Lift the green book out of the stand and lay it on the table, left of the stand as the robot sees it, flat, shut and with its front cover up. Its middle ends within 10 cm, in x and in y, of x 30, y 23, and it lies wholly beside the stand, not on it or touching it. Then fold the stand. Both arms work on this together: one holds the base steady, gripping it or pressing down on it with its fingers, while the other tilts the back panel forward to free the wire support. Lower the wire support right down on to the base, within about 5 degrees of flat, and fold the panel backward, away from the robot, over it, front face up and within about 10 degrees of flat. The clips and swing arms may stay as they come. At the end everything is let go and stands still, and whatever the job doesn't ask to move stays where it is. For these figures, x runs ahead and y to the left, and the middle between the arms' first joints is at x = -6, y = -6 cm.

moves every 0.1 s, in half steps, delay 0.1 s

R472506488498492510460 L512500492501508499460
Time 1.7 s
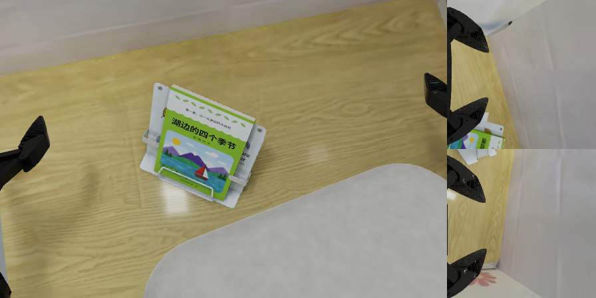C578 R586664325468558575592500540092e590655206 L422664305512556582599500485092e446655188

R444510475496484520460 L523500487501516499460
R451512477496486520460 L516504485500514500460
R454512477496488520465 L516502485503514500466
R443514471496484523480e504490475 L522502482503518500481
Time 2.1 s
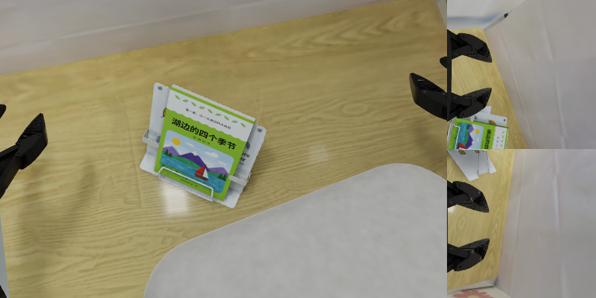C578 R577665322454554571587511548051e587655204 L427663304521555581597500476051e445654185

R453512476495486518489e518488475 L515506484500512497489e480482467
R460516474495488515500 L515504484500514500500e473480468
R444514472495484521500 L515502481501518501500
R450514475494486520500e508492482 L516502485500514500500
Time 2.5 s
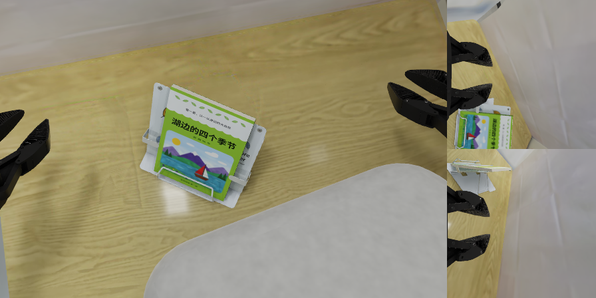C578 R566667317440548564579524557036e588654200 L431663301531553579593499464037e443651179

R451512477496486520500e519488482 L516504485500512500500
R443514471496482520500 L523500484503518500500e478478471
R454518474494486517500 L516504485501514499500e474476472
R448512477496486520500 L511506482500514500500
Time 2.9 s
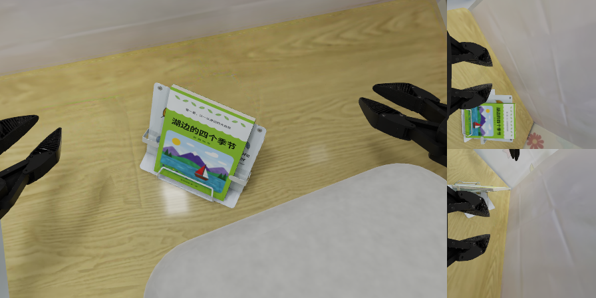C578 R555669312427540555568536564036e589652197 L436663298540551576589499454037e441649175

R439512472496484523500e520490487 L521502481501518499500
R449514474495486518500e534486487 L516502485500514500500
R456518473494484517500 L515504486501514501500e478480482
R449514474496484520500 L520502487503516500500e475478482
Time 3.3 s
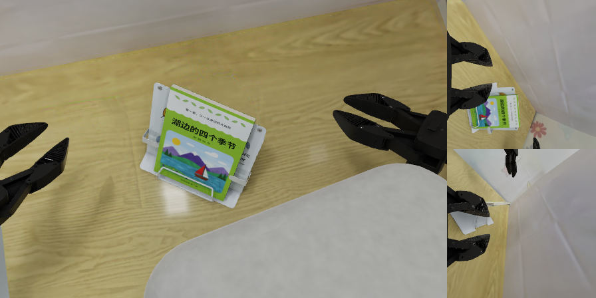C578 R545671307417530546555545570036e592651195 L440663295548550572583499444037e438646172

R448512477496486520500 L515506484500514500500
R471506486497492511500e533490500 L507502490500508500500
R476504489497494508500e545486502 L506502495500506500500
R478510485498492507500 L509500495500506500500
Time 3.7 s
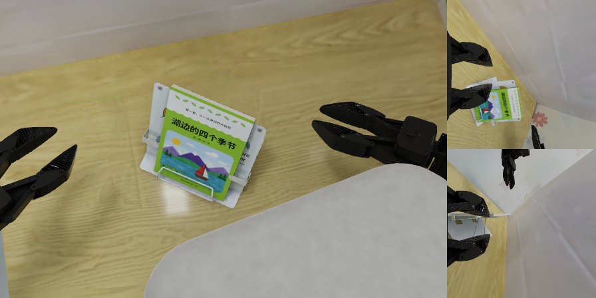C578 R537672304410522539544552573036e594650196 L443663293554549568578500438037e435643170

R472510485497492508500 L510502493500506500500
R478506488497494508500 L510500493501506499500e483486491
R482500492498494507500e528492507 L507502493501506499500e482486492
R486500494500496506500e534490507 L500504494
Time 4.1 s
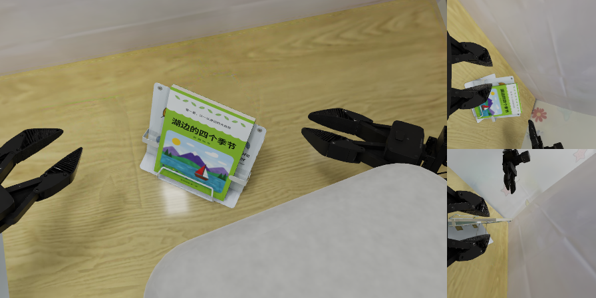C578 R532673301408517535538555574036e597650196 L445663292558548566576500434037e433642169

R490508493499496501500 L502502496499504501500
R489508491497496503500 L503500497
R489502494498496504500 L503500497500504500500
R487500495500496506500e517494506 L503500497
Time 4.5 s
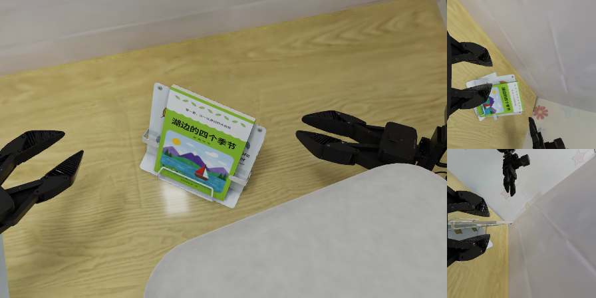C578 R530674300406515532535557575036e601649197 L446663291559549565574500433037e432641168

R493500498e522492506 L501502499
R499504499
hold
hold
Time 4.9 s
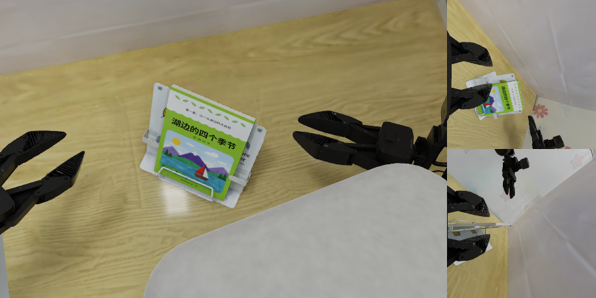C578 R529674300406513531533557575036e603648198 L446663291560548564573500432037e432641168

hold
R470506506
R443510515
R440506515
R446506515
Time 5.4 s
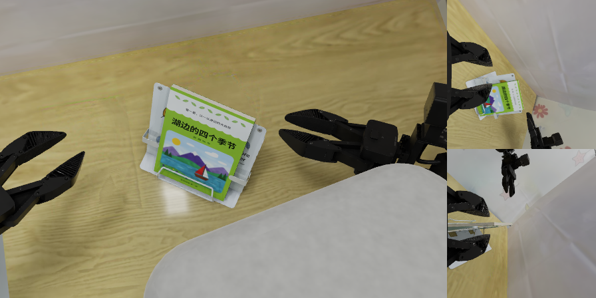C578 R522675302406514531533557575036e601650200 L446663291560548564573500432037e432640168

R448508515e496510525
R451506512e502508526
R466504507
R473502506
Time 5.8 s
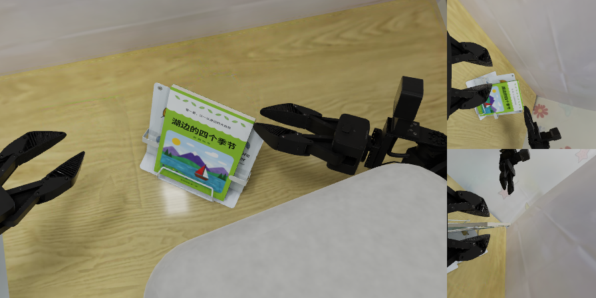C578 R513677304406514531533557575036e599652205 L446663291560548564573500432037e432640168

R476502509
R479504506e506502516
R483502505e512500516
R487502504
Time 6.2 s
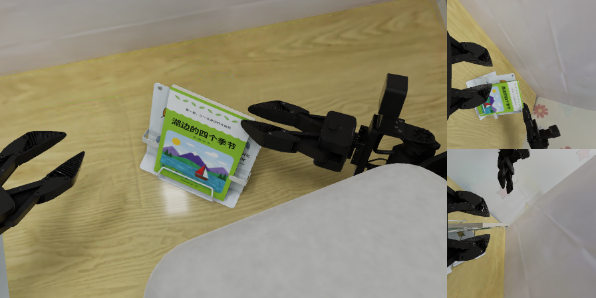C578 R509677305406513531533558575036e598653207 L446663291560548564573500432037e432640168

R487500504
R488502505
R488502505
R488500505e509500513
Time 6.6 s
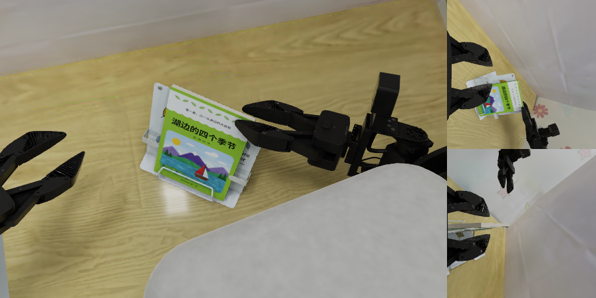C578 R506678306406513530532558575036e599653208 L446663291560548564573500432037e432640168

R493500504e511498512
hold
hold
hold
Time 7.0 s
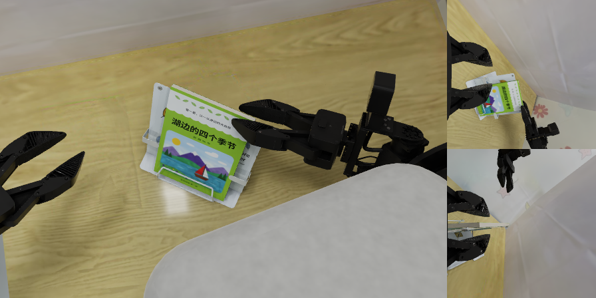C578 R505678306406513531533558575036e600653210 L446663291560548564573500432037e432640168

hold
R499500501500500500463
R499500501500500500463
R500500500500500500473
R501500501500500500491
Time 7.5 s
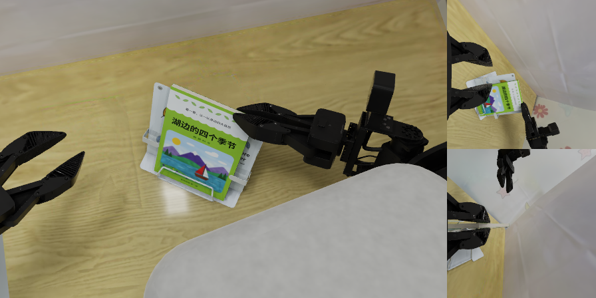C578 R505678306406513530532558575009e600653210 L446663291560548564573500432037e432640168

R501502501500500500491
R501502501500500500491
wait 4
R505480512
R509460522
R514434536
R513416540
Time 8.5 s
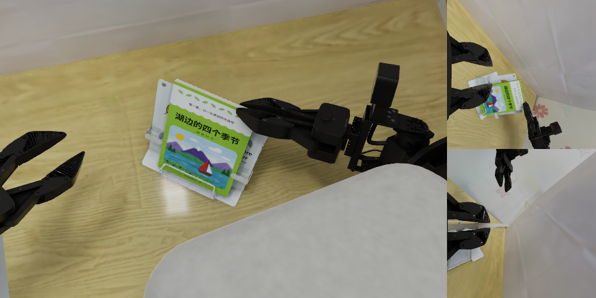C578 R507675309406515530533559574010e600653212 L446663291560548564573500432037e432640168

R514410542
R515410540
R508440526
R500468508
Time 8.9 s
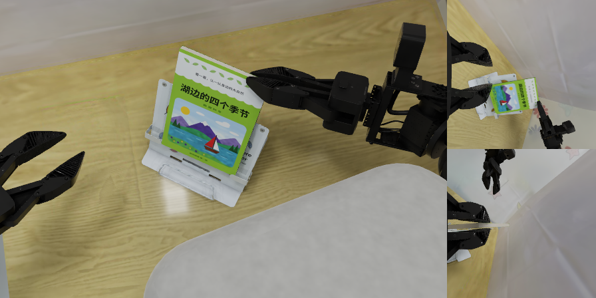C578 R510661317406514531533558574010e602654220 L446663291560548564573500432037e432640168

R496490496
R496490496
R496490496
R496490496
R497494497
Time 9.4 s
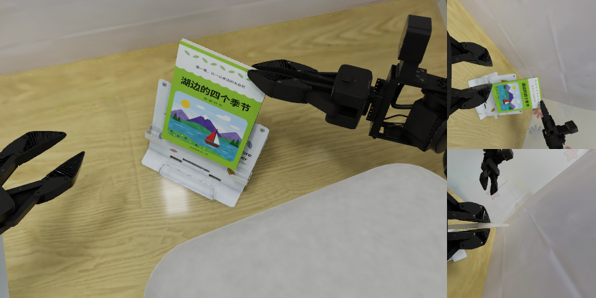C578 R510659317406514531533558575010e602654221 L446663291560548564573500432037e432640168

R499496499
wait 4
R508496471500490500491 L521496497495510491500
R516492441500480500491 L543492493488520484500
R516498450500484497491 L535492497491516487500
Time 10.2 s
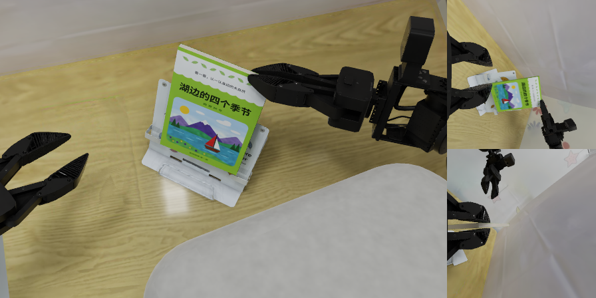C578 R510657313404512526528557577010e604653221 L449663290564548560570494429037e430641170

R520504451500482497491 L535492500492516488500
R526502440499474499491 L544492495488518484500
R524506453499480499491 L535492497491516487500
R526508454500480497491 L537492499491516487500
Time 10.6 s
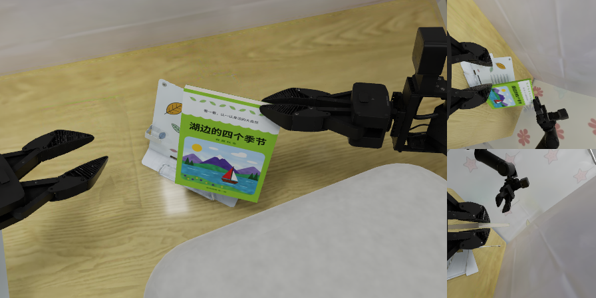C578 R514656302401513511516557580010e612648220 L457662289575545548560482422037e424642176

R532510440500476497491 L545492496486520483500
R527512456499482496491 L535492497491516487500
R527512456497480497491 L535492497491516487500
R532510443499474499491 L546490493488520481500
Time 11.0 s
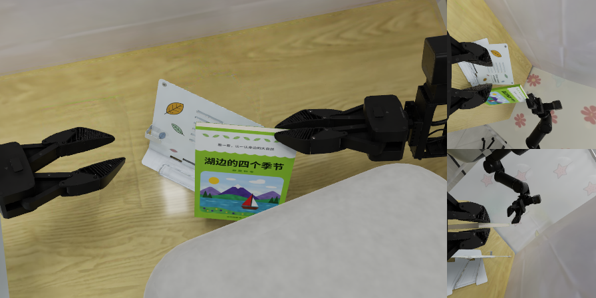C578 R519657292401513496504557582010e619644220 L465660288585540535548471418037e419643184

R526512454499480499491e518484499 L537492499492516486500
R512510481499492499491e502498496 L538494497489518485500
R503506497 L551490493485522481500
R501504501 L558488495482526478500
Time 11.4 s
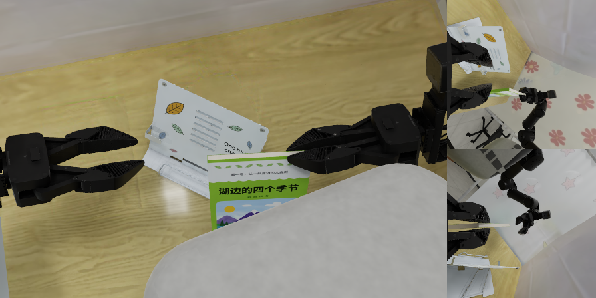C578 R523658285402514484495557582010e622641221 L473659286593532521533459415037e417644192

R501504501 L560488494484526477500
R501504501 L565490494485524478500
R500504500 L572492493484524480500
L550494495491516487500
